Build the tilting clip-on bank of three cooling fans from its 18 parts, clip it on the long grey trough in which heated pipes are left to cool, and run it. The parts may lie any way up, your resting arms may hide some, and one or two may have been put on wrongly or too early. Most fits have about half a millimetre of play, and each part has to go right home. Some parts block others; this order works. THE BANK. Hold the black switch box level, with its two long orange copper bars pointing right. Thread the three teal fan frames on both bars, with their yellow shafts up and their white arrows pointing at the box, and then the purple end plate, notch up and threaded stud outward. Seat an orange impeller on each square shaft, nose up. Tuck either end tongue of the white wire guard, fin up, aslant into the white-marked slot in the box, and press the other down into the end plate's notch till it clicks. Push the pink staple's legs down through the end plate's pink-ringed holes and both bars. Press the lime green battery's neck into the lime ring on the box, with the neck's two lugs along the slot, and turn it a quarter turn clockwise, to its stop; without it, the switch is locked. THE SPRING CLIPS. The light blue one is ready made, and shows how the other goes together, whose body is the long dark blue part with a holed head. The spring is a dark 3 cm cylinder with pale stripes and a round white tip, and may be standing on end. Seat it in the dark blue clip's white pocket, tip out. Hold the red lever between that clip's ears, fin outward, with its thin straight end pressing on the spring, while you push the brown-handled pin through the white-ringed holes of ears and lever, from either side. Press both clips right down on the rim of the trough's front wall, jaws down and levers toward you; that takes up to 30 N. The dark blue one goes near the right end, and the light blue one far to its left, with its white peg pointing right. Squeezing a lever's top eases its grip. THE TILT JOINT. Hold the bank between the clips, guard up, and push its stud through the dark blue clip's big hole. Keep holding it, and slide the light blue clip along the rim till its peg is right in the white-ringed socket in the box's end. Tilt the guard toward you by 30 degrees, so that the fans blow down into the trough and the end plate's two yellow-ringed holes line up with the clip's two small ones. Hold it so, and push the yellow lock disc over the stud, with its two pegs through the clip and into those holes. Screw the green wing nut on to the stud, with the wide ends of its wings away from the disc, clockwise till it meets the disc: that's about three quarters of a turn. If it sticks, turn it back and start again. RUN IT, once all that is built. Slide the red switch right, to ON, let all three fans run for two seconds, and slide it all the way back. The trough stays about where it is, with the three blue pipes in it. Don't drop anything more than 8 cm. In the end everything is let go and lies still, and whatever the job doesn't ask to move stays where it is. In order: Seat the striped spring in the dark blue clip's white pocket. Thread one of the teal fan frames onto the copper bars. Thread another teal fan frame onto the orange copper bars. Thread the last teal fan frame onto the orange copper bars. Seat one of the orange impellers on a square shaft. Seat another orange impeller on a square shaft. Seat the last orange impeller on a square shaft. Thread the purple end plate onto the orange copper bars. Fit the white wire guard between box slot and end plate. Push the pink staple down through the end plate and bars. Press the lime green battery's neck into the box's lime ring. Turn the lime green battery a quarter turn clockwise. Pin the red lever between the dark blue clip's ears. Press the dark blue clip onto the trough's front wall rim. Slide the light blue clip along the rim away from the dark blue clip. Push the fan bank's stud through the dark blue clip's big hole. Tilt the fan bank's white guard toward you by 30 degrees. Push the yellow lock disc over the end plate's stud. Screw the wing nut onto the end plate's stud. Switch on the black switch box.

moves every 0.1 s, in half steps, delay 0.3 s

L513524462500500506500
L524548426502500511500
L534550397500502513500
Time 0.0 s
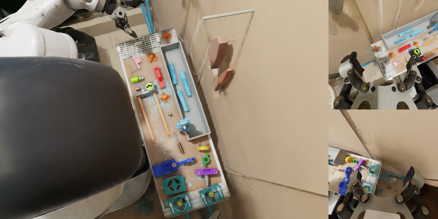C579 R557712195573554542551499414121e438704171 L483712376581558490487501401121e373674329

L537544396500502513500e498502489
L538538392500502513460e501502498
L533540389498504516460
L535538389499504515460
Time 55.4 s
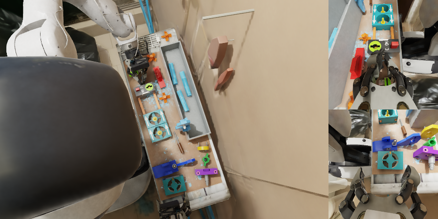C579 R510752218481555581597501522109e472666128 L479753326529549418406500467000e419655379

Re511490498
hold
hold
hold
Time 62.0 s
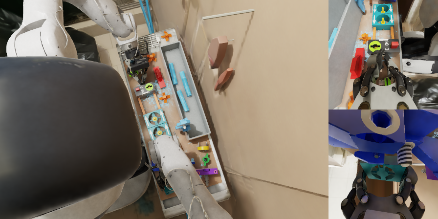C579 R513758219515581443596501527098e531655203 L479753326529549418406500467000e419655379

R512500489519504507490
R508502488521506507490
R507506487520506509490
R507506487520506509490e503468455
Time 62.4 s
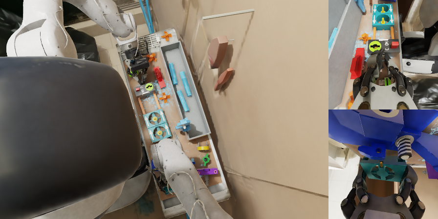C579 R512758219510587452597503525098e532650199 L479753326529549418406500467000e419655379

R504508489520506509490e501472454
R507506487518506509490
R506504489511504506490
R506506489511504506490
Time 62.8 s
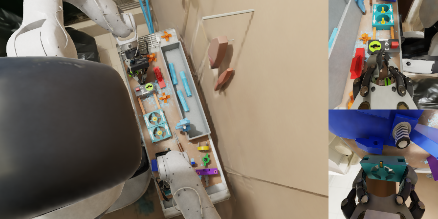C579 R512760218501594466597507522098e533646189 L479753326529549418406500467000e419655379

R504508495516504508490
R503506491511504506490
R503506492
R503510497502500501490
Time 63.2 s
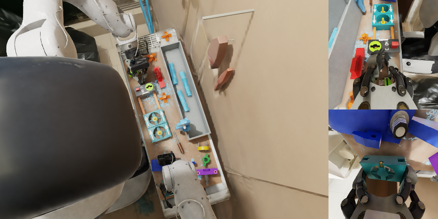C579 R512761217496597475597509521098e532644182 L479753326529549418406500467000e419655379

R503508497
R502504494
hold
hold
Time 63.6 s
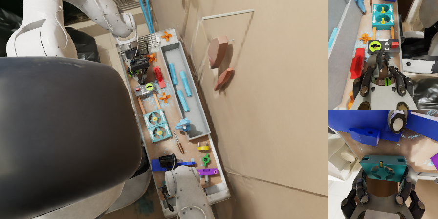C579 R513763217494598479597510520098e531644178 L479753326529549418406500467000e419655379

R501502498500500500523
R501502498500500500523
R501500498500500500519
hold
